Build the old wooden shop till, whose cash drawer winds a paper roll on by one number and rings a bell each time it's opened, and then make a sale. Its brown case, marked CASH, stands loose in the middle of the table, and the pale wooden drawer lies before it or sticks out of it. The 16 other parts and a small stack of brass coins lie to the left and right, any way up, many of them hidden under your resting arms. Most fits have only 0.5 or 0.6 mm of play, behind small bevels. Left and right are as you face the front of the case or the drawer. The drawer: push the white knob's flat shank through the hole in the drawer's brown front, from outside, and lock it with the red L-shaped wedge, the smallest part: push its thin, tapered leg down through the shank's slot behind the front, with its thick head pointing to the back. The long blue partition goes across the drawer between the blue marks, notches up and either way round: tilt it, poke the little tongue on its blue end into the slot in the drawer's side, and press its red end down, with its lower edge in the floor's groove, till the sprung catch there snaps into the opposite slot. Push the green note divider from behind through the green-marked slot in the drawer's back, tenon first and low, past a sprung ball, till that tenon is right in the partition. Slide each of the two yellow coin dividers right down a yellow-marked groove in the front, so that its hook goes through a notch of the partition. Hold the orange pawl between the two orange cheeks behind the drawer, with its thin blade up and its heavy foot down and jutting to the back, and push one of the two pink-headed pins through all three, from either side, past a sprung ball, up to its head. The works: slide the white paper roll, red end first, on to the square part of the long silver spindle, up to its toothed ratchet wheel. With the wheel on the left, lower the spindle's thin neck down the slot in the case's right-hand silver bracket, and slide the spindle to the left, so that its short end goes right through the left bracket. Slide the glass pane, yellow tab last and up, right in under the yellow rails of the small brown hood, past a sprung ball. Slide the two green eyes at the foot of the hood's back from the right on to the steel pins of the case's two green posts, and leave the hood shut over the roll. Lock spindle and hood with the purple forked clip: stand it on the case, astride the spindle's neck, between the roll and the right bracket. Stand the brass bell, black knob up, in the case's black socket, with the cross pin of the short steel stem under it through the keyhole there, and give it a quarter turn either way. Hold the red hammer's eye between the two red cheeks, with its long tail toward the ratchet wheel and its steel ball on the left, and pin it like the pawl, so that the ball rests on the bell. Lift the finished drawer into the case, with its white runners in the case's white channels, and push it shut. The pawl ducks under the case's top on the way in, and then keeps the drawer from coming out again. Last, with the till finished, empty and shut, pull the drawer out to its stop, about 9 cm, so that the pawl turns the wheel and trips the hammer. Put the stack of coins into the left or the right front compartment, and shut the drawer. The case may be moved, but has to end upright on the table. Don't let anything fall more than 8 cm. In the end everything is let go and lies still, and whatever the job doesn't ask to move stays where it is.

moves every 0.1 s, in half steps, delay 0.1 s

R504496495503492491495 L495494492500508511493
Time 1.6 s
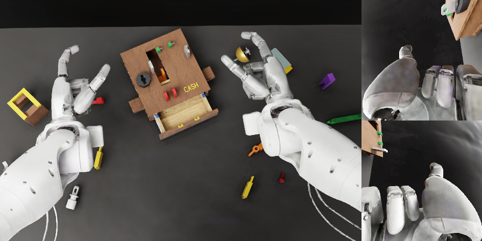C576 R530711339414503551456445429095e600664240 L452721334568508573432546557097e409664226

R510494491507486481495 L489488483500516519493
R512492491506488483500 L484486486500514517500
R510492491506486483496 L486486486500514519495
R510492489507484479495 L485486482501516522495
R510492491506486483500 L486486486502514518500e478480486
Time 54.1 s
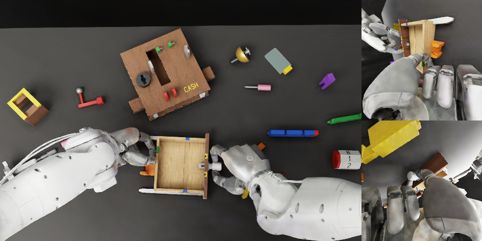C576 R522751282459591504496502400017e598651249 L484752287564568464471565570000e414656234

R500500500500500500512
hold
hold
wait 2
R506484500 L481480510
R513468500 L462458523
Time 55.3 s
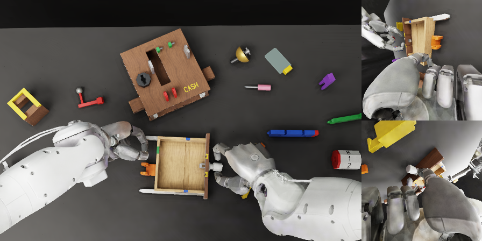C576 R523746281459591504496502400027e601647248 L479747289564568464471565570000e411653233

R504494501
R504494501
R504494501
R504492501
R504492499 Le504490508
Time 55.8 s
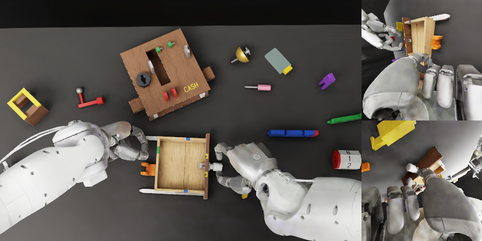C576 R524744281459591504496502400027e602646247 L479747289564568464471565570000e411653234

R504494499 Le504490508
R502496501 L503496503
hold
hold
hold
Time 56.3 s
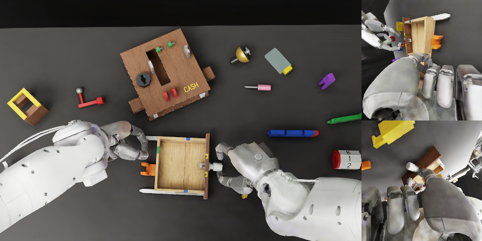C576 R524743281459591504496502400027e603645247 L479747289564568464471565570000e411652234

hold
hold
hold
hold
R500474500
R500448500
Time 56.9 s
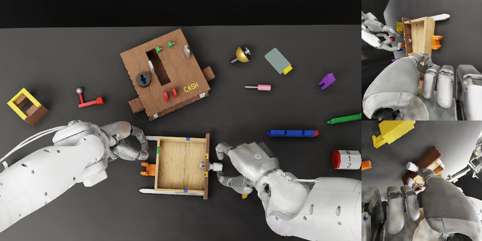C576 R525742281459591503496502400027e604644247 L479747289564568464471565570000e411652234

R501432503500502500493
R501424503500502500493
R501456503
R501490503
hold
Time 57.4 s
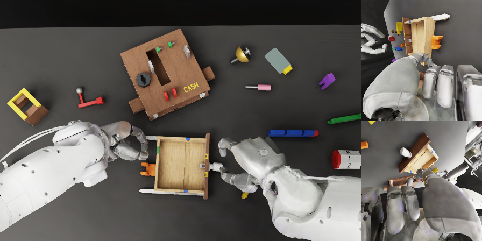C576 R525728281459591504495502400022e609636243 L479747289564568464471565570000e411652234

hold
R501500503502498501500e500500500
R502502505504492499500e500498500
R500504511508484501500e497498501
R503508514513476500500e497498503
R508510513517468500500e497496503
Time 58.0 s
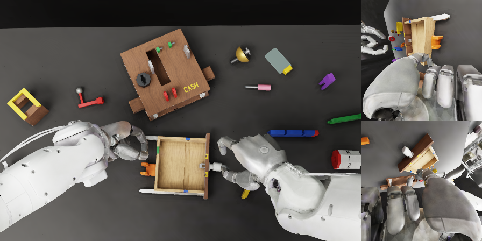C576 R525729283459591505507508401022e609635244 L479747289564568464471565570000e411652234

R514512509516462497500e496496505
R520518503515456495500e496494505
R529522498515452493500e494496506
R538526490514450490500e494496504
R548530483509448486500e494496504
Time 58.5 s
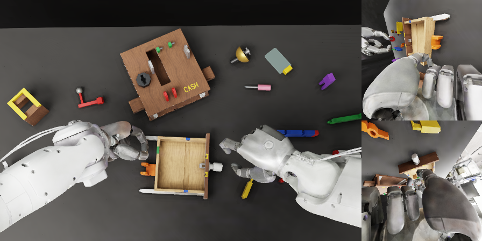C576 R532735283463593501548520415022e608634245 L479747289564568464471565570000e411652234

R561532477505446485500e494494504
R570532476504448482500e494494504
R577530475500452481500e494494504
R579524475499456480500e496494505
R576520478498462482500e497496503
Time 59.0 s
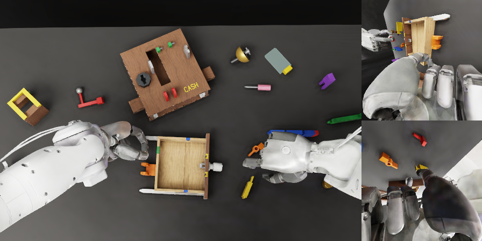C576 R549742277479597490582511443022e606633246 L479747289564568464471565570000e411652234

R566516481497468484500e497498503
R552510487496476488500e497498503
R530504494498486493500e497498501
R510502495499494497500e500498500
R503500499
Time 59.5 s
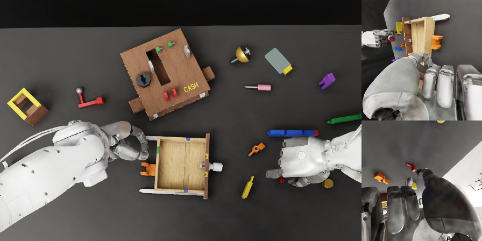C576 R562745274493599485593501462022e606632247 L479747289564568464471565570000e411652234

hold
hold
hold
R499512496
R498524495502500501500
R499520497
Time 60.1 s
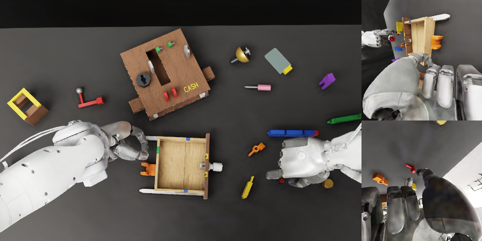C576 R562747273493599484593501463022e605633247 L479747289564568464471565570000e411652234

R499518497
R497522497e480510514
R498524495e480512514
R499524496
R501514498500500500479
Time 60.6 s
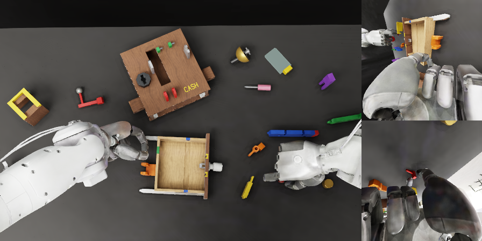C576 R562754272493599485593501463022e602637249 L479747289564568464471565570000e411652234

R500502500500500500479
hold
hold
hold
R500470500
R500440500
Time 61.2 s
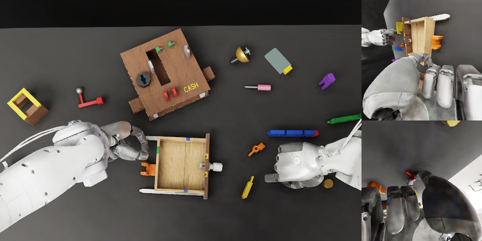C576 R562753272493599485593501463006e602637249 L479747289564568464471565570000e411652234

R501422503
R501412503
R503448503e509454488
R503488503e494482504
hold
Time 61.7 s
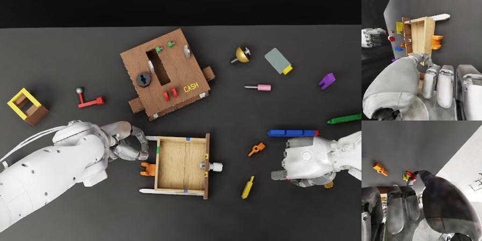C576 R562737272493599485593501463006e607624245 L479747289564568464471565570000e411652234

hold
hold
R487498495500504500497e503500497
R456496482497510503497e512506490
R424488468494516506497e522516480
R405476457492520505497e529520472
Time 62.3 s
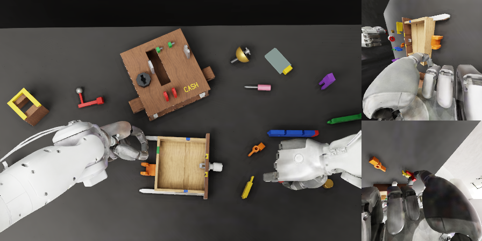C576 R552735269489598483590502456006e610625242 L479747289564568464471565570000e411652234

R399460455495520502497e534520465
R409446459498518499497e535520462
R425436467503516497497e533518461
R447440475508512495497e528514463
R468450482508508495497e522510470
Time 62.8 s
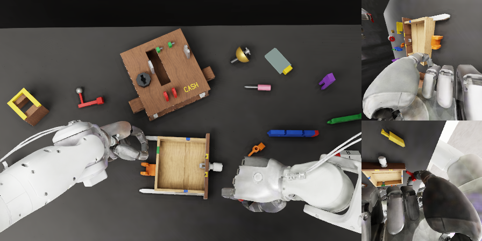C576 R530722259488598485582501443006e617629235 L479747289564568464471565570000e411652234

R486470491506506496497e513504481
R497490497e505502493
hold
hold
hold
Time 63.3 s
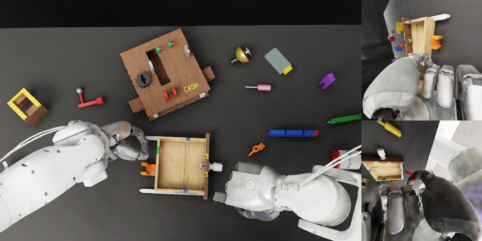C576 R527717257489599488580502440006e619632232 L479747289564568464471565570000e411652234

hold
R497504501e499504502
R493514502e495512509
R489530500501502496497e488522515
R481542500503504497497e484534522
R472552496503504497497e479546524
R462558493503506499497e473560522
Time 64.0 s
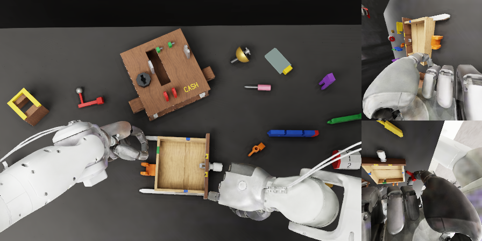C576 R524724258491599491579501438006e617637234 L479747289564568464471565570000e411652234

R454562486500508500497e470570517
R450562480499510502497e469576508
R447560475499512504497e468580499
R448556473499514504497e470580489
R453552472497514503497e471578481
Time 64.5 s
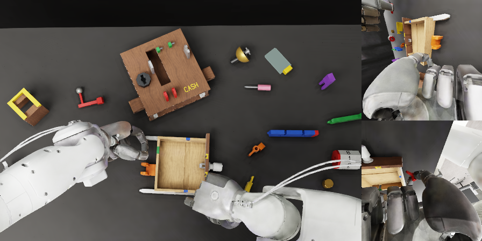C576 R511740255489599493572503431006e609656237 L479747289564568464471565570000e411652234

R459544472497514503497e475568476
R467536473497514503497e479556475
R476528479497512501497e484540479
R488516487497508501497e490524488
R496506494e498508495
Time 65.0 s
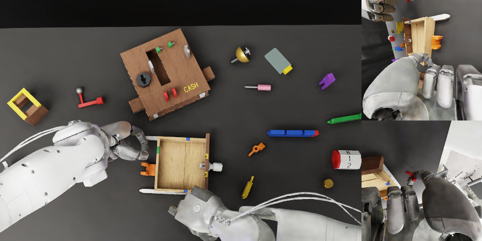C576 R503749249486599493563503422006e603671232 L479747289564568464471565570000e411652234

hold
hold
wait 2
R498502499
R498506499
R500508500
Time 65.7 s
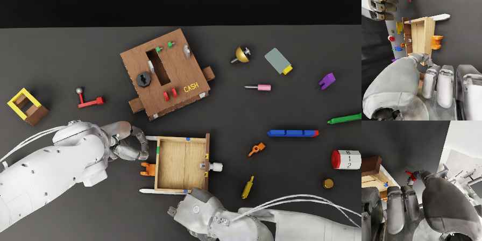C576 R502750249486599493562503422006e603672231 L479747289564568464471565570000e411652234

R500508500
R501506498498498499497
R501506498
R500508500
R498506499
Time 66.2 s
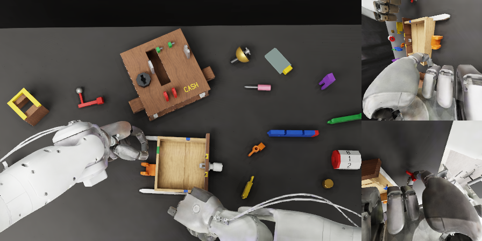C576 R502752249486599492562502422006e602672231 L479747289564568464471565570000e411652234

R499506497e494496511
R501508498e493494512
R501506503499500497497
R499506502
R499504502
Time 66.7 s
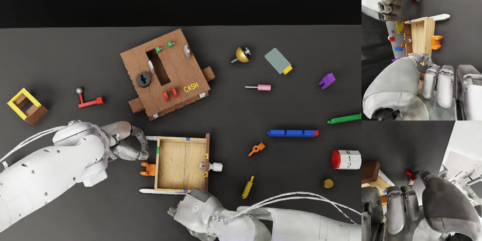C576 R502754249487599491562501422006e601672233 L479747289564568464471565570000e411652234

hold
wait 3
R501500498500500500516
R499500497500500500516
R503470503500500500509 L500474500500500500514
R508440507 L500448500500500500508
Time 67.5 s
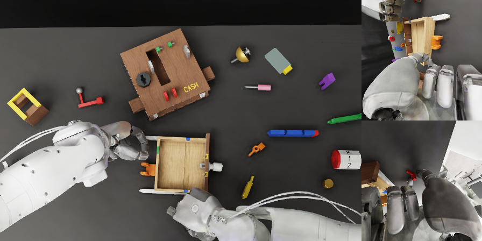C576 R502753249487599491563501422016e601671233 L480746289564568463471565570001e411651234

R519440541503512499500 L495428502499500502509
R528450570501522496500 L496420501499500502506
R523468553501518496500 L497444503502500501510
R513484530501510496500 L497470503500500500509e495470502
R509488522501506498500 L498478499e500470506
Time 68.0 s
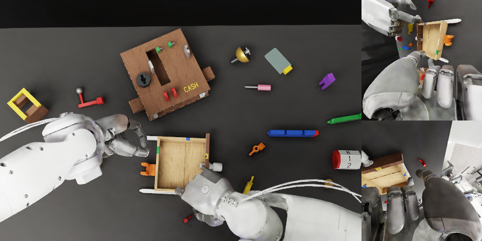C576 R507740259488599493553500415017e606665233 L479730289563568463471565570016e405642232

R508488524501508498500 L501476503
R510488525501508498500 L499478502
R508488524501508498500 L498478499
R509490522501508498500e503504492 L498478499
R508490520500506500500e503506491 L499480502e502472505
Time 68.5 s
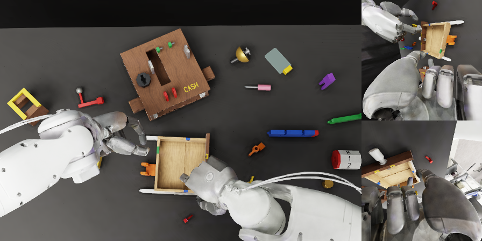C576 R509737266489599494547500412017e607664234 L480724289563568463471565570019e405637233

R509492516500504500500 L499490502e505472508
R507492515501506498500 L501496503
R505492515
R505494515501504498500
R506494513
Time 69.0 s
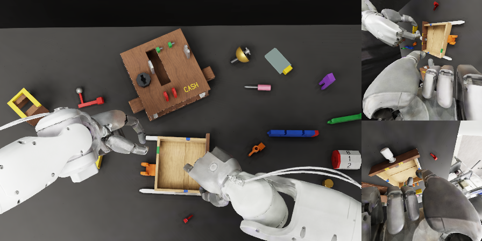C576 R511735271490599495543500410017e607664233 L479722289563568463471565570019e405634233

R505494510500504500500 Le508482507
R503494510e501508492 Le509478510
R505496510501504498500e501510492 L501496503
R504498506
R502496507500502500500
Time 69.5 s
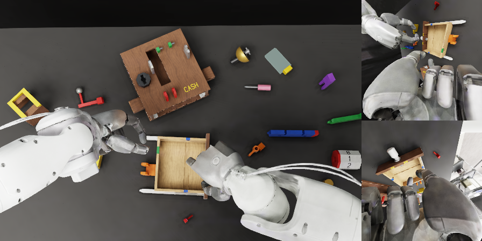C576 R512733273490599496540500408017e608665232 L480722289564568463471565570019e406632234

R502496507
R502498505500502500500
R502498505 Le510482508
R504496506501504498500 Le510480508
R504496506e501510492
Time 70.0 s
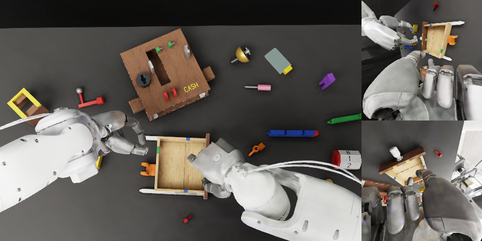C576 R513733275490599496538500408017e608665232 L479722289564568463471566570019e407630235

R502498505e499512491
R501498504
R502498505500502500500
R502498505
R504496508500502500500
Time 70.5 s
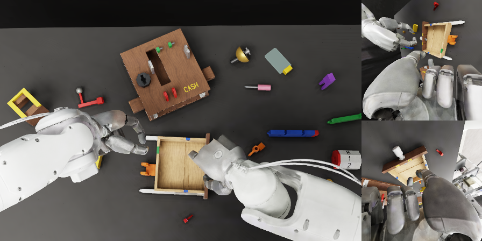C576 R513732277490599496537500407017e607666231 L479722289563568463471565570019e408629235

R502496505 Le509486505
Le507486505
Re498508493
Re498508493
hold
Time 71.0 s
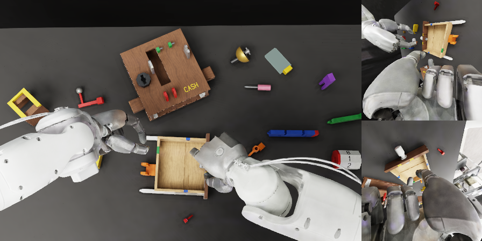C576 R514731278490599496536500407017e608666231 L480722289564568463471565570019e408628236

hold
hold
hold
hold
L505500498499496496500e497504497
